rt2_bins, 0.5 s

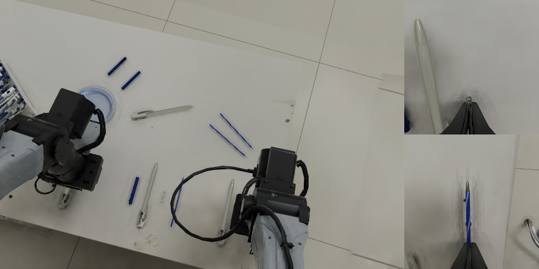R 247 -185 24, 8 0 -100, -1 -100 0, 2. L 253 166 20, -1 0 -100, -1 -100 0, 3. Camera 134 -104 812, 31 7 -95, 22 -97 0

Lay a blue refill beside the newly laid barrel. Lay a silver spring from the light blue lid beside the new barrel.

0 128 127 128 128 128 127 255 128 128 128 128 128 128 208
